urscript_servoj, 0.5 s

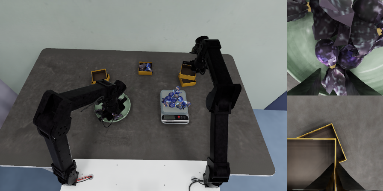R joints 3 139 143 -75 4 14, 538 -300 111, 26 -6 -96, -22 -98 0, 2. L joints -28 106 72 -53 -1 -76, 294 138 31, 0 0 -100, 72 -69 0, 31. Camera -105 -11 827, 55 0 -83, 1 -100 0
servoj([0.0499, 2.4314, 2.4903, -1.3107, 0.0742, 0.2392]) # right
rq_move(249) # right
servoj([-0.4972, 1.8421, 1.2520, -0.9300, -0.0111, -1.3207]) # left
rq_move(164) # left

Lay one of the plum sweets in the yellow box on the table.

servoj([0.0499, 2.4314, 2.4934, -1.3117, 0.0744, 0.2393]) # right
rq_move(255) # right
servoj([-0.4974, 1.8401, 1.2440, -0.9290, -0.0107, -1.3263]) # left
rq_move(166) # left
